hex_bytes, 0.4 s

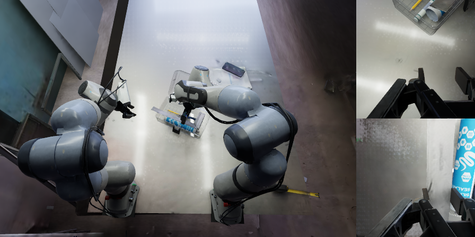R 46 1051 533, -21 92 -33, 35 38 86, 37. L -249 1036 584, 47 87 15, 30 0 -95, 50. Camera 1214, 1 89 46, 100 -1 0

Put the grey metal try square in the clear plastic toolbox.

7D095A9E87F8821802FF38008008008008008006E8
